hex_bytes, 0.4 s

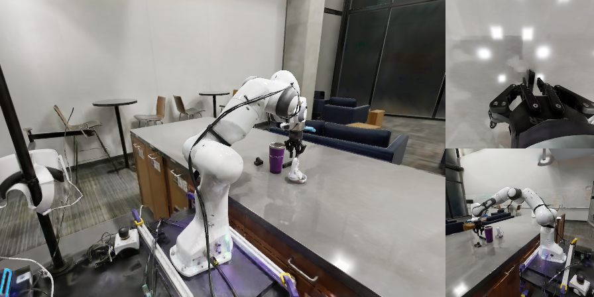R 414 487 1189, 1 100 -3, 59 -2 -81, 35. Camera 618, -1 34 94, 100 2 0

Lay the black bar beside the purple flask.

7E78156B58047FF807984
